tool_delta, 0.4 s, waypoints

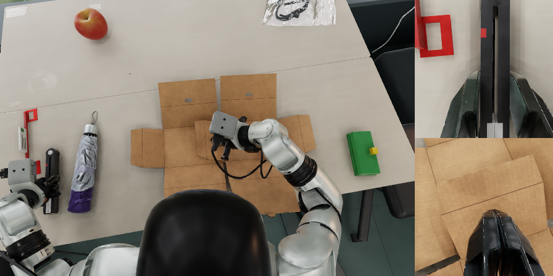R 18 614 196, -65 74 16, 26 2 97, 0. L -410 659 101, -8 83 55, 99 -2 17, 23. Camera 671, 0 95 31, 100 0 0

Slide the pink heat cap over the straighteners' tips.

R504505499498499498500 L500500500500500500477
